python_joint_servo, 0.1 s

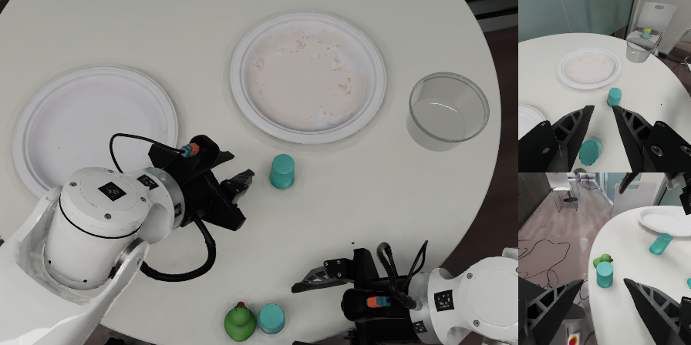R joints -121 -22 71 -134 23 20 21, 218 -52 75, 25 73 -64, 95 -32 0, 59. L joints 57 -52 -36 -107 -42 47 -10, 431 -37 111, 38 -63 -68, -86 -51 0, 27. Camera 168 20 750, 35 -12 -93, -31 -95 0
right.servo_j([-2.107, -0.381, 1.246, -2.344, 0.400, 0.344, 0.373])
right.gripper.move(0.059)
left.servo_j([0.988, -0.901, -0.632, -1.868, -0.738, 0.819, -0.180])
left.gripper.move(0.027)

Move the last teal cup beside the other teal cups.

right.gripper.move(0.060)
left.servo_j([0.959, -0.875, -0.612, -1.876, -0.765, 0.811, -0.174])
left.gripper.move(0.026)
